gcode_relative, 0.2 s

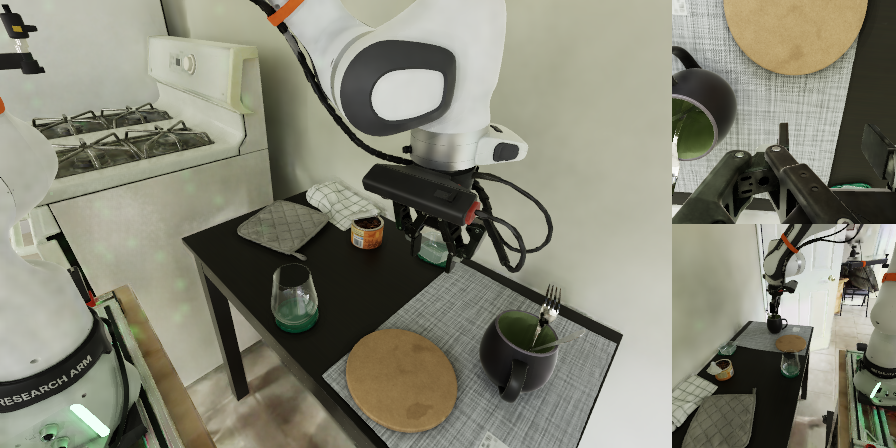R 478 -224 199, 11 -1 -99, -9 100 -2, 57. Camera 94 -430 518, 56 63 -53, 75 -66 1

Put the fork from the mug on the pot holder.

G91 G1 X12.6 Y-17.2 Z2.8 A0.2 B-0.4 C-0.8 S57.7
